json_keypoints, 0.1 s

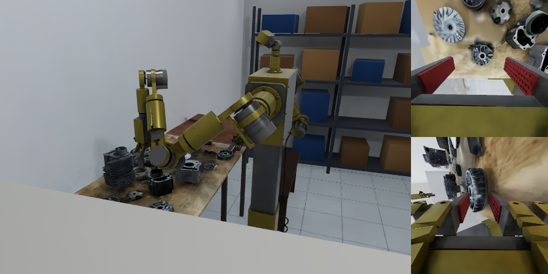R 284 -311 36, 27 84 -46, -19 -42 -88, 36. L 413 430 243, 0 -1 -100, 1 -100 1, 83. Camera -236 1391 773, 36 -87 -34, -93 -38 0
{"right": {"points": [251.4, -412.4, 91.7, 288.8, -299.2, 60.8, 278.2, -322.8, 11.5]}, "left": {"points": [412.7, 430.5, 362.8, 413.6, 378.2, 243.2, 412.4, 481.2, 242.5]}}

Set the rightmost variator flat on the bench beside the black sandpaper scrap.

{"right": {"points": [250.3, -414.6, 92.9, 288.9, -301.3, 63.3, 278.1, -325.1, 12.8]}, "left": {"points": [412.9, 430.5, 362.8, 413.7, 378.0, 243.2, 412.5, 481.0, 242.4]}}
